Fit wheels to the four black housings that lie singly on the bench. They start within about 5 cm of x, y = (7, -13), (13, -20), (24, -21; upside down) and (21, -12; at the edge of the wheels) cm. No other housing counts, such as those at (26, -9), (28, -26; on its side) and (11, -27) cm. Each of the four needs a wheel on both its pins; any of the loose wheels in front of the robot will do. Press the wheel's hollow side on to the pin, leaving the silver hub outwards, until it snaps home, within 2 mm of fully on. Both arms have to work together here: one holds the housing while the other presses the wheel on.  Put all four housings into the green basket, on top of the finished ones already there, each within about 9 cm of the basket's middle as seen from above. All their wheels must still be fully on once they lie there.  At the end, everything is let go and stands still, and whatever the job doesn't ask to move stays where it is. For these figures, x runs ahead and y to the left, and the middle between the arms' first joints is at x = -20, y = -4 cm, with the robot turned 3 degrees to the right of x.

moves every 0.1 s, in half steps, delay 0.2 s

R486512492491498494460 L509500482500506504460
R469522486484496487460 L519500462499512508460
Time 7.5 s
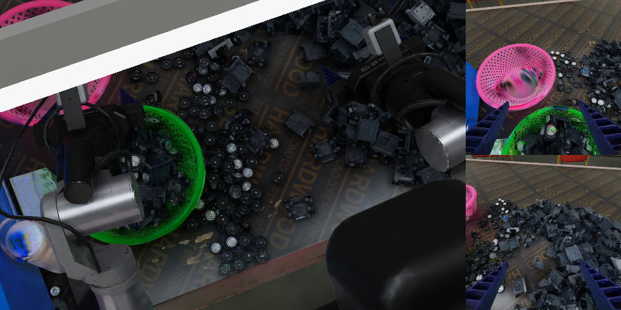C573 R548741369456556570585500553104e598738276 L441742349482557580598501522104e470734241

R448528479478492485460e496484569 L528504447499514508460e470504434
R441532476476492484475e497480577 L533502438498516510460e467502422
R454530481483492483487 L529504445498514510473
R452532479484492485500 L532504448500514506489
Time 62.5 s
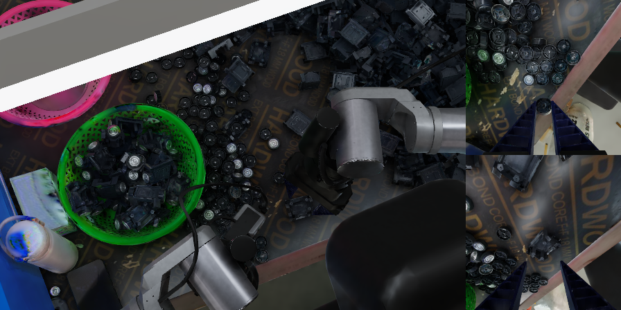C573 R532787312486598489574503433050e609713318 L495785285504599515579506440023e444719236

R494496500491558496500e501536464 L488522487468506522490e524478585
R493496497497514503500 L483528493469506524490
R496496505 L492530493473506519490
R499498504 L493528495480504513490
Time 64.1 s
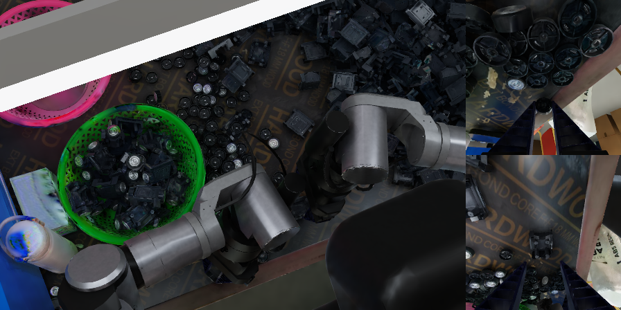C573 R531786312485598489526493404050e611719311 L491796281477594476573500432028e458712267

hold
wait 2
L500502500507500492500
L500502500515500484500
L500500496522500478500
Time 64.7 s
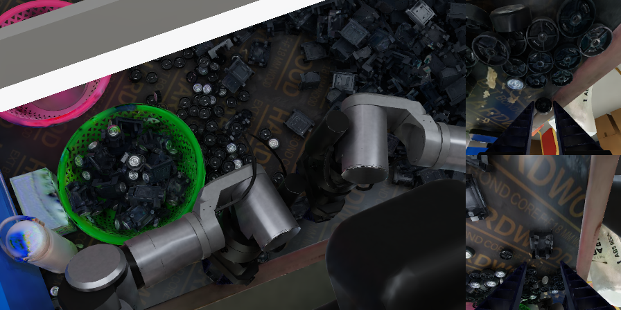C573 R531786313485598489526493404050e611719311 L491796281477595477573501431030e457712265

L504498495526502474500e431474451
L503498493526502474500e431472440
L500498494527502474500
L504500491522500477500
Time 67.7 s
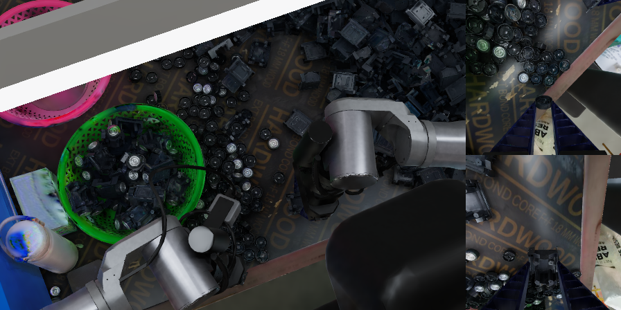C573 R531785313489599491520493402040e607717314 L497780286524596515590483460023e431698239

R482462519480518529490 L527478524501482487490
R481464520480518529490 L525480525500482489490e510518502
R480466522481518527490 L526482526500482489490e509520504
R480468524479518526490 L525482525500480489490
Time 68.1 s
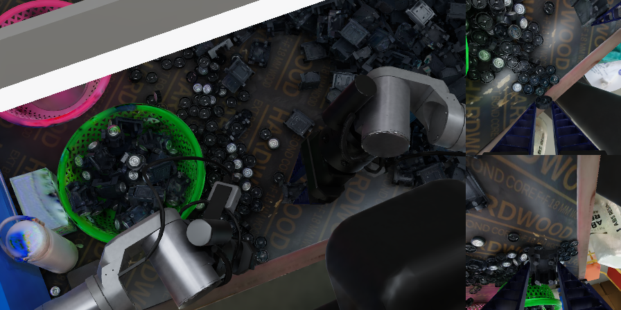C573 R527776316467592479511481402040e617716312 L502775291530593520593476472023e431699240

R476472527479518526490 L523484524500482489490
R475474529480518529490 L525484525500484489490
R473476526480518529490e499526471 L524486527500482489490
R474478526479520526490e491528473 L526486527500482489490
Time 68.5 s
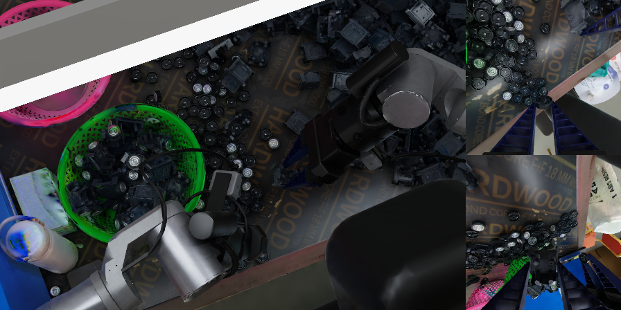C573 R522768321446579471505468405040e620717309 L507771296534591524594469484023e433702241

R474478526478518528490 L525486529500482489490
R476482527478518528490 L522486530500482489490
R480490522480516522490 L522488530500482489490
R485494516484514519490 L522490530500482489490
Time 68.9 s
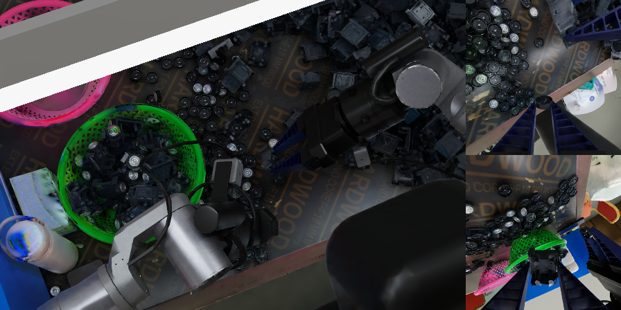C573 R515762327425558468501454411040e619722303 L513767303538587530592460498023e436706243

R493498508454532497490 L520490532501482487490
R499504502421550472490 L519490533500482489490
R501502498416552468490 L514490534500482489490
R499506491427544473490 L512492530499484491490e516522502
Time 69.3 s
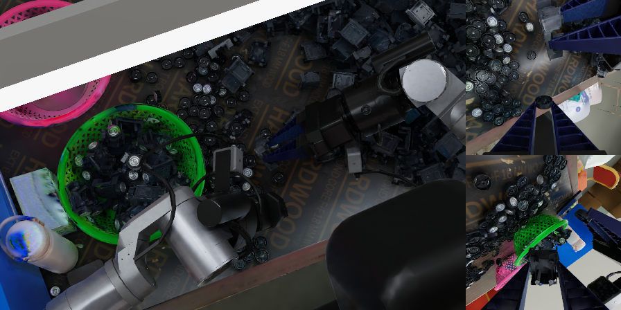C573 R513761330419549469486432428040e618724301 L517765308541584535588454508023e438708244

R500508489450528480490 L506496522500488494490e514518501
R500506489480510492490e494506493 L504498517500490494490
R499504491e492508493 L501498518500490496490
L500498515500492496490
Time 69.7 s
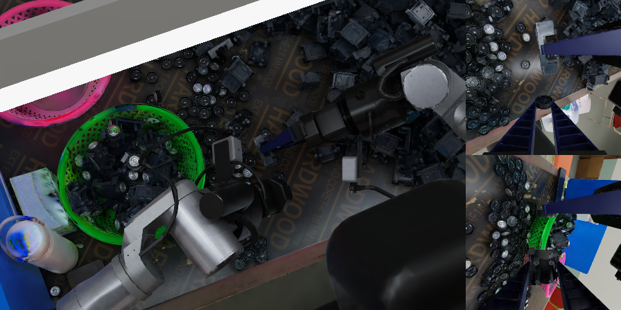C573 R514761330419549470458414472040e620723301 L520764314542582539584448517023e441712245

L499498513500494496490
L500500511499494497490
L501500509500494496490
L498500510500492496490
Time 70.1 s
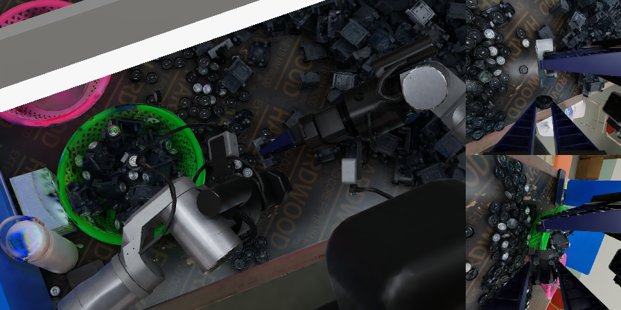C573 R513761329419549469458414473040e619724300 L520763317543580542581445522023e442713245

L493500512498490495490
L497500507
hold
hold
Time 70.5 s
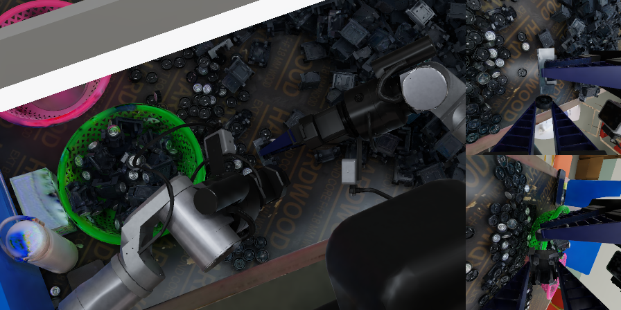C573 R513762329419549469458413473040e619724300 L519763319543579543578443525023e442713245

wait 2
L497502503
L496500505
L494498510
L491498516
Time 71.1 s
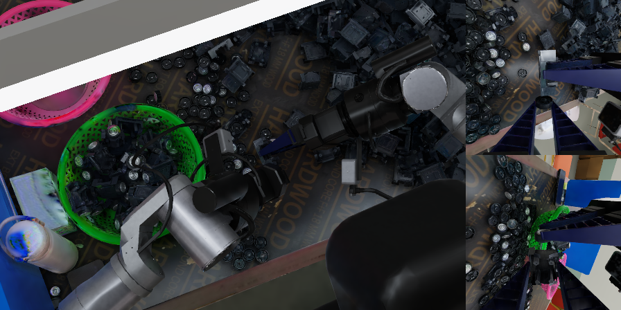C573 R513762329419549469458413473040e619724300 L519763319543579543578443526023e442713245

L495498513
L496496511
L495496513
L495496513
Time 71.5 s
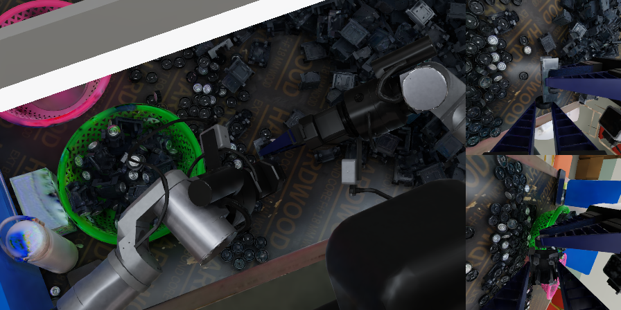C573 R513762329419549469458414473040e619724300 L518763321543579543578443526023e442713246

L493498512
L493498512
L494498510
L494498509
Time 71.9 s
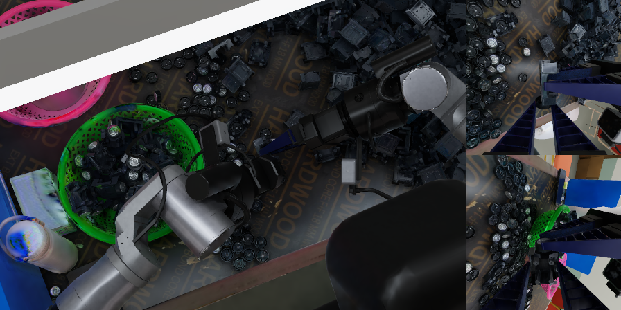C573 R513762329419549470458414473040e619724300 L518763322544579542578443526023e442712247

L493498508
L493498508
L493498508
L493498508
L493498508
L493498508
L493498508
L493498508
L493498508
L493498508
L493498508
L493498508
L490496509
L490496509
L490496509
L490498509
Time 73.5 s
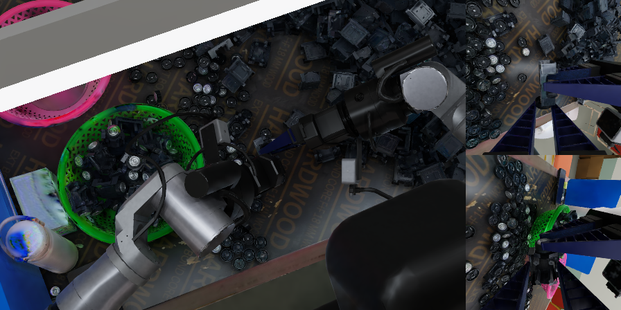C573 R514762329419549470458414473040e619724300 L518763322544579542578443526023e442712247

L493500506
L494500504
L494500504
L495500502
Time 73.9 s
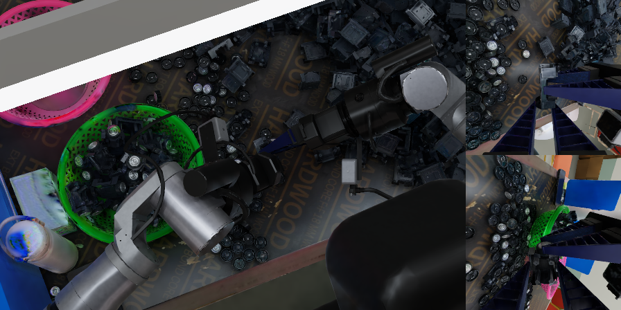C573 R513761329418549469458413473040e619724300 L517762323544579543578443526023e442712247

L495500502
L495500502
L495500502
L495500502
L495500502
L495500502
L497500503
L497500503
L497500503
L497500503
L497500503
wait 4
L498500499
L501502498
L501502498502500501514
L501500498502500501508
L501500498500500500505
L504498500
L504498500
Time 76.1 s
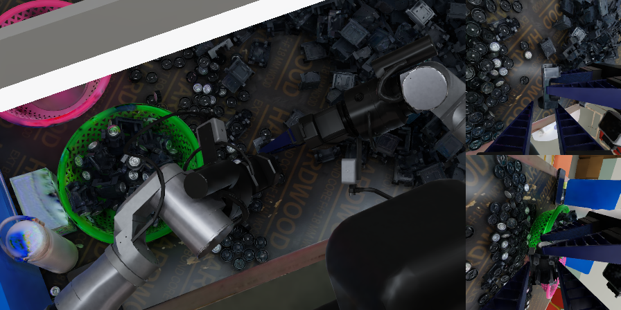C573 R513761329418549470458413473040e619724300 L516763323543579544578443526031e442712247

L504498500
L508496486500502500509
L511494472500502500509
L506500453507506503506
R499498504 L499508437515510506500
R499498504536478512490 L494516433522516509491
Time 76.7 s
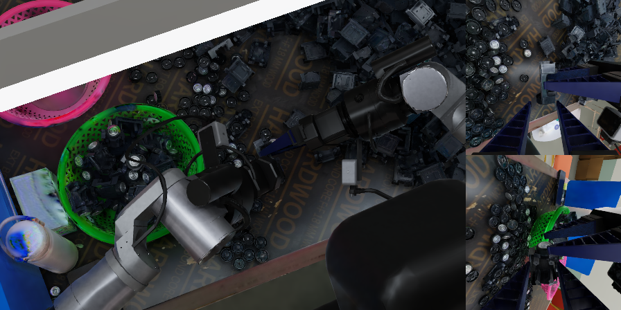C573 R514762329419549469458414473040e619724300 L516762321542579545579444524039e441712244

R499498504573456527490 L489522437528520511490
R499496504582450533490 L483528439528518511494
R499496508582452533490 L483532441528518511500
R498494510584450533490 L482534443528518511500
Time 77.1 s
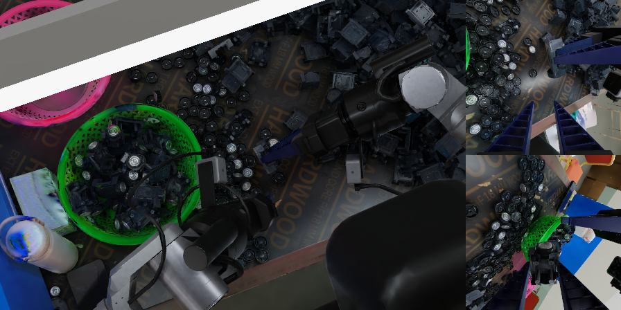C573 R514762328420550468479426437040e618725300 L512765310540573556586449505031e436711228

R498492510582450533490 L478538446528518511500
R498492510582452533490 L478540448526518510500
R496494509584452533490e477506504 L474542451526516510500
R497494507582450533490e476506506 L473542455528516511500e521494426
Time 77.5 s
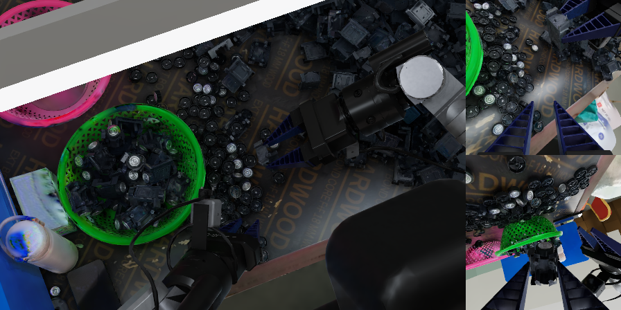C573 R514762328420550468524478405040e615725301 L507771301542562566590460481031e435708209

R498492510582450533490 L470546456528516511500
R498492510580454532490 L470546462528514511500
R499494508571460528490 L474542468524512510500
R497494507550472520490 L484532476515508506500
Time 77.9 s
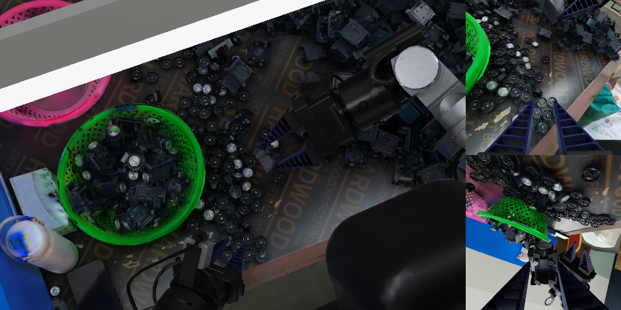C573 R514762328420550468555543429040e611726303 L501779294545550574589475462031e438706196

R497492507543474517490 L487526484513506505500
R498494506545474518490 L492522488515508506500
R498494506539478516490 L493522486513506505500
R498494506532482513490 L496518490512504503500
